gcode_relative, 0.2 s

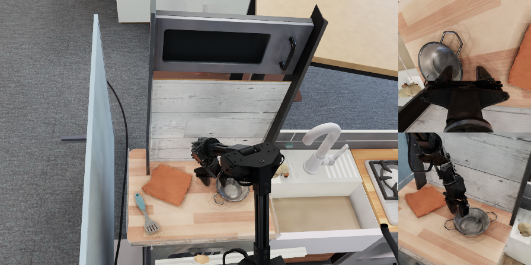R 289 32 25, -12 -37 -92, 29 87 -39, 41. Camera -196 252 913, 59 -17 -79, -11 -99 13

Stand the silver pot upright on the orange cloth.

G91 G1 X-0.3 Y0.1 Z-4.9 A0.0 B0.0 C0.0 S40.1
